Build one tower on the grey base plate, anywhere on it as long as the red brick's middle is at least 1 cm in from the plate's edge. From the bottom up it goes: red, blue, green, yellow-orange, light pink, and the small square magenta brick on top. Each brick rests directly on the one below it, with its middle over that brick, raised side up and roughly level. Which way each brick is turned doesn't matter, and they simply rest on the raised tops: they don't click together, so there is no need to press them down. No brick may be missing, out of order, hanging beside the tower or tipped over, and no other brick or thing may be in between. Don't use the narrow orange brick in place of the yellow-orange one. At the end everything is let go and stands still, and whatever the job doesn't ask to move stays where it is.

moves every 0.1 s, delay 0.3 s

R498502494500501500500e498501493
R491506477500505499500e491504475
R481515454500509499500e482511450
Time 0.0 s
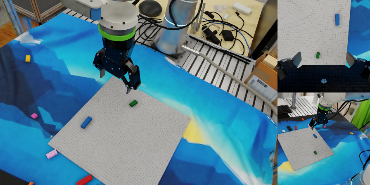C553 R495627350496600499584502446094e547479448

R471527435500513499500e473521428
R466542425500515498500e468532414
R464555424501516498500e465544410
R463563430501516498500e465552415
R466566441501514498500e468555427
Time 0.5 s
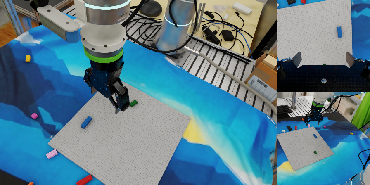C553 R486634328498600498573500432094e540485429

R472559456501512498500e474550443
R481542474501507499500e483536464
R489521488e491518483
R495507496
R497500498
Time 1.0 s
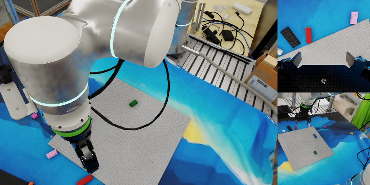C553 R473659303500600499556499417094e528503400

hold
hold
hold
hold
hold
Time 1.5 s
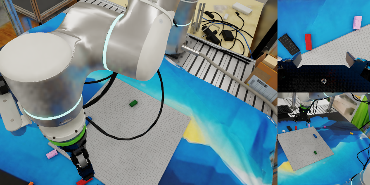C553 R472660302500600499556499417094e527507397

hold
R502501496500500500460
R504503491500500500460
R506504488500500500460
R507505487500499500461
R507505487500499500478
R506506487500500500483
R506507487
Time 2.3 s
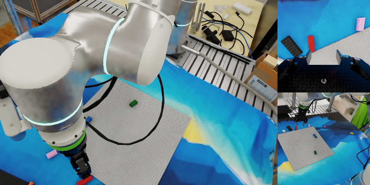C553 R473661299500600499555499417051e527509395

R506508488
R506510490
R505511491
R504513493
R503512495
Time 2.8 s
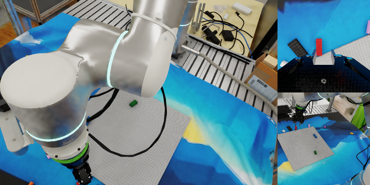C553 R475664293500600499555499416034e527512391

R503509497
R503509499
R502508498
R502509500
R502507500
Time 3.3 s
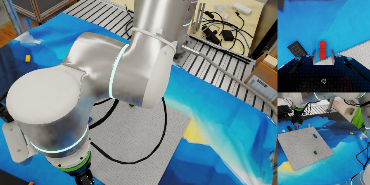C553 R475669291500600499555499417034e526515389

R502505500
R502505500
R502504500
R502502500
hold
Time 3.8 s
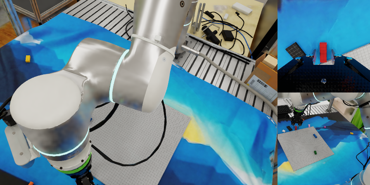C553 R475671291500600499555499417034e526517388

hold
R501501500500499500469
R501501500500499500469
R501501500500500500472
R501501500500500500489
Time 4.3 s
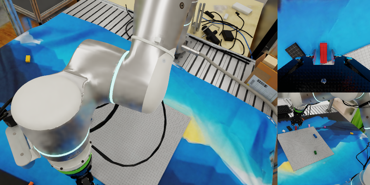C553 R476672291500600499556499417032e526517388

R501498501500500500489
R500494501501500500489
R500491501
R499487498
R498486497
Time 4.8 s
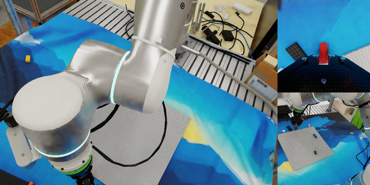C553 R476672292500600500556500417015e526517388

R497485497
R497490498
R498494498
R498497499
R498497499
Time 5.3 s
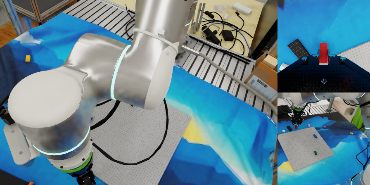C553 R476667291500600500556500417015e527515389

R498498499
R498498499
R498498499
R499498500
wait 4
R500501503500498500490e500498502
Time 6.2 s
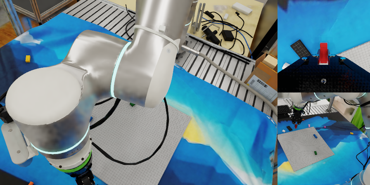C553 R476666291500600500556500417015e527514389

R501500509500494500490e501494505
R504499517500489500490e502488510
R507498526500485500490e504483514
R509498534500481500490e505479518
R512498541500479500490e506477521
R513499545501479499490e507476523
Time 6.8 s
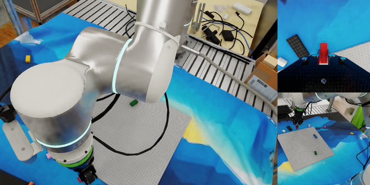C553 R477666296499600499568500427015e528511392

R513499546501479499490e507477523
R511498543500481500490e507479523
R510498539500484500490e506482521
R509499533501488500490e505486517
R506500521501493500490e503492510
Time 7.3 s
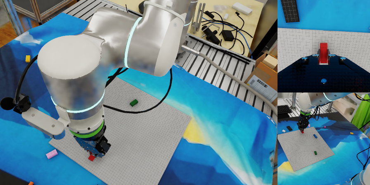C553 R482666314500600499591500459014e531502401

R503500509500497500490e502496505
R502500502
R501499500
hold
hold
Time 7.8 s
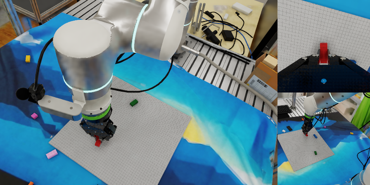C553 R484666323500600499596500470015e532497406

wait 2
R500504500
R500508500
R500511501
R501512503
R501511502
R501508502
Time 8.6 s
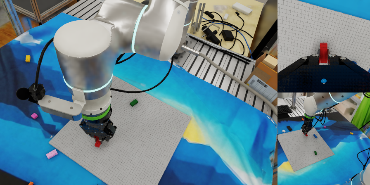C553 R484667323500600499596500470015e532498405

R501506501
R501504501
R501503501
R500502501
R500502500
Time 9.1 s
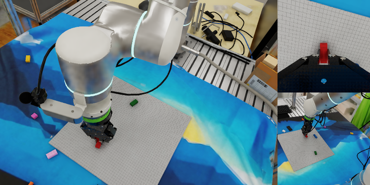C553 R484670323500600499596500470015e531499404

R500502500
R500501500501500500519
R500500499500500500519
R500500499500500500519
R500500500500500500508
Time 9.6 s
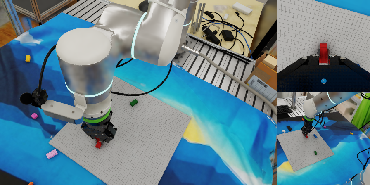C553 R484671324500600500596500470015e531499404

R500497501
R500493501
R500490499
R500488498
R499488498
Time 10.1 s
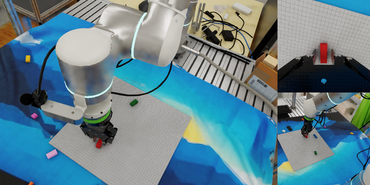C553 R484670324500600500596500470034e532499404

R499487498
R499491498
R499495498
R499498499
hold
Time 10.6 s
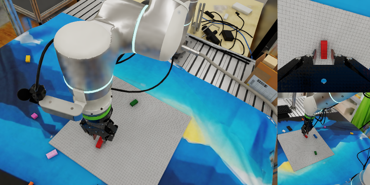C553 R485666323500600500596500470034e532497407

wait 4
R483499520500506500500e493496510
R453497560500517500500e483488529
R443497578500520500500e481486536
R461499557501513499500e488491524
R487500523501505499500
hold
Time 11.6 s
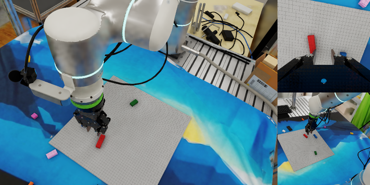C553 R472664338499600499590500456034e529495411

hold
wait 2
R502502496
R503505494
R503509494
R503511495
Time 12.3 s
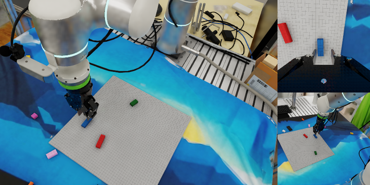C553 R469664344500600500588500452034e527494415

R502512497
R502512499
R502512500
R502509501
R502508501
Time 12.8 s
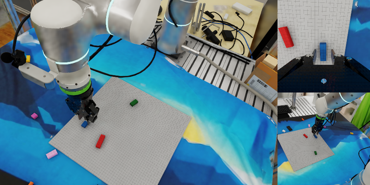C553 R469668341500600499588500452034e526495413

R501507501
R501506501
R501504501
R501502501
hold
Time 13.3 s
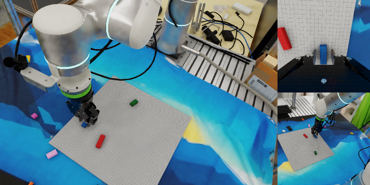C553 R469671341500600500588500452034e525497411

R501501500500500500470
R501501500500500500470
R501501501500500500472
R501501501500500500489
R501498501500500500489
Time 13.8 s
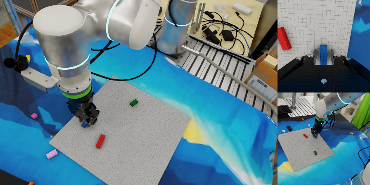C553 R469671341500600500588500452015e525497411

R501495501500500500489
R500492501
R500489499
R499487499
R499486498
R498490498
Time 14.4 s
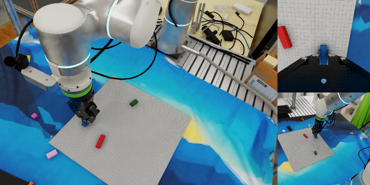C553 R470669342500600500588500452015e526496412

R498495498
R499498499
hold
R499498499
R499498499
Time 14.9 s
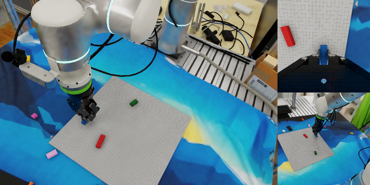C553 R470666341500600500588500452015e528495413

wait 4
R513497480500494500490e505502493
R541491443500483500490e516506479
R554489428499480500490e521508474
R538493449499487500490e515506483
R515499482500495500490
R500502500
R498502502
R499502502
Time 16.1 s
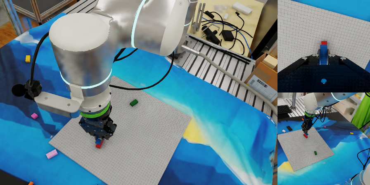C553 R485662322501600499596499471015e532496408

R499502502
hold
hold
hold
hold
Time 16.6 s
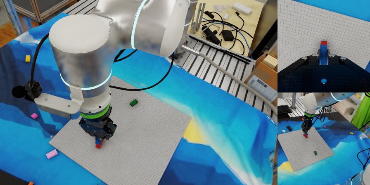C553 R484663322500600500596500471015e532497407

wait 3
R500504499
R500508499
R500510500
R500509501
R500509501
R500507501
R501505501
R501503501
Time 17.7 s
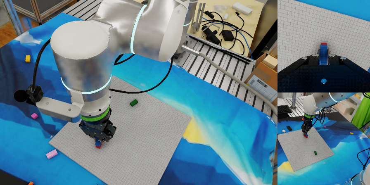C553 R484666322500600500596500471015e532498405

hold
hold
hold
hold
R500500499500501500519
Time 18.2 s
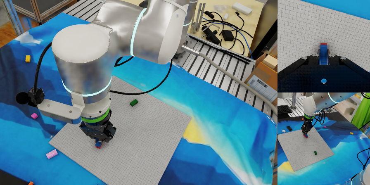C553 R484668322500600500596500471015e532499404

R500500499500501500519
R500500500500500500519
R500500500499500500508
R500496500
R500493501
R499489499
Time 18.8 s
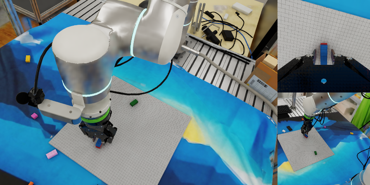C553 R484668322500600499596500471034e532499405

R499488499
R499488498
R499488498
R499492498
R499495497
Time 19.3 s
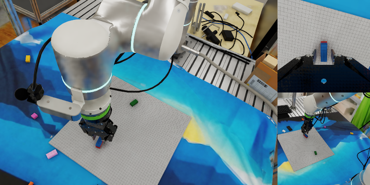C553 R484665323500600500596499470034e532497406

R499497498
R499498499
hold
hold
hold
